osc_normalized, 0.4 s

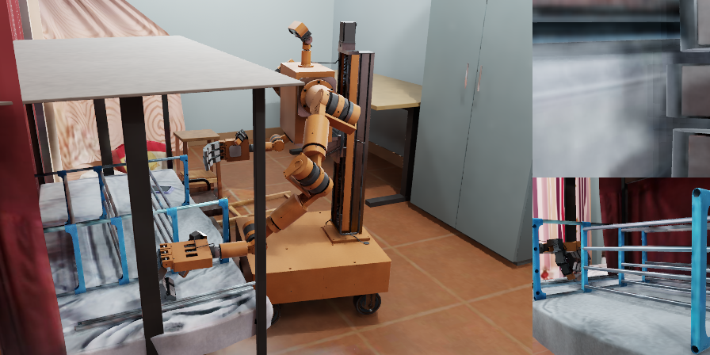R 321 -323 216, -5 99 12, -59 -12 80, 114, tips -130 -31 146, -225 -161 109, -204 -194 105, -174 -219 94. L 612 583 43, -8 -24 -97, 63 74 -23, 35, tips -134 61 127, -131 103 125, -106 129 125, -83 154 111. Base. Camera 591 2127 964, -17 -92 -34, -98 18 0

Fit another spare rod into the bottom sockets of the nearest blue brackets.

[0.000, 0.000, 0.000, 0.000, 0.000, 0.000, -0.99, 0.000, 0.000, 0.000, 0.000, 0.000, 0.000, 0.000, 0.000, 0.000, 0.000, 0.000, 0.000, -0.143, -0.033, -0.019, -0.001, 0.007, -0.009, 0.43, 0.000, 0.000, 0.000, 0.000, 0.000, 0.000, 0.000, 0.000, 0.000, 0.000, 0.000, 0.000, 0.000, 0.000, 0.000]
